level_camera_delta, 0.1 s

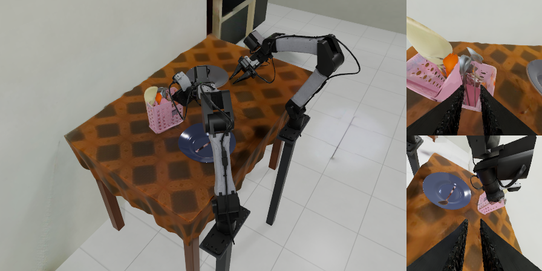R 125 764 1163, -76 46 -46, -65 -52 55, 23. L -124 837 1148, -70 51 51, 57 -4 82, 30. Camera 983, 0 68 73, 100 0 0

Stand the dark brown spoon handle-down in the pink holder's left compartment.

R500500500500500500501 L519491474489504488501
